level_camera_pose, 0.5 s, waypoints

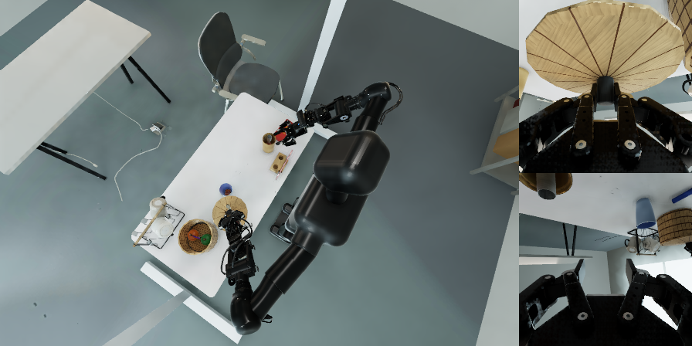R 91 1016 506, -84 51 -19, 17 -10 -98, 58. L -154 1080 125, -29 75 59, -89 2 -46, 24. Camera 1297, 0 95 30, 100 0 0
R523754377416551481517490402058 L462770281471575559411502454024

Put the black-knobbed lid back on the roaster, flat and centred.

L420766254455574550426500433010
